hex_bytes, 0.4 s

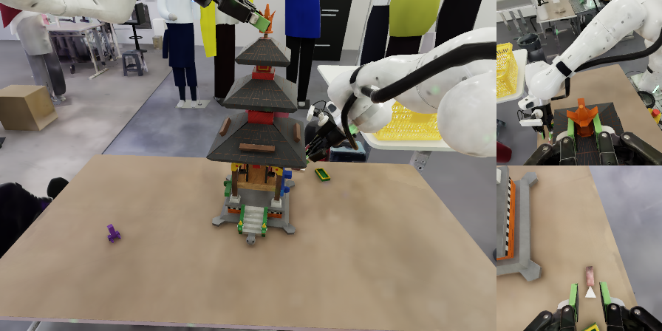R 211 524 797, -57 81 13, 21 0 98, 30. L 32 81 628, 87 47 -12, -13 0 -99, 23. Camera 577, 1 57 82, 100 -2 0

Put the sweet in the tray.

800800800800800800A7F7B57FF827800800800FFF
